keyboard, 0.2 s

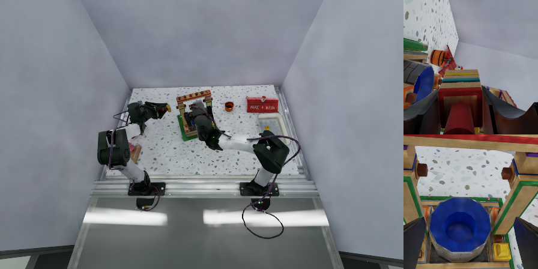R -54 706 558, -21 9 97, 97 -12 22, 85. L -259 756 649, 51 25 82, 5 -96 27, 31. Camera 932, -4 86 51, 100 5 0

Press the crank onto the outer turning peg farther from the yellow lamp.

R> a46 f14 s17 i1 q4 j2 L> d4 f4 s4 i7 e6 l1 x31
